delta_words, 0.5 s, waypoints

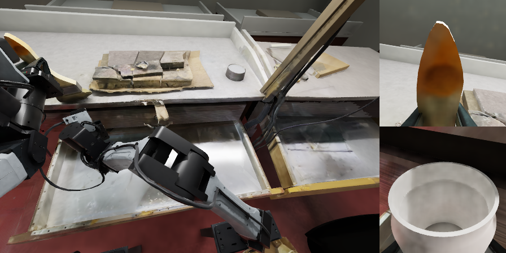R -339 497 326, -58 32 75, 79 2 61, 54. L -351 248 335, -29 -10 95, 95 -14 27, 25. Camera 629, 8 81 58, 100 -10 0

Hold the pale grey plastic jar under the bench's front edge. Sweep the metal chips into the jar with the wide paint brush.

R right 0 close 40 L right 7 up 8 near 21 tipnear 1 close 25
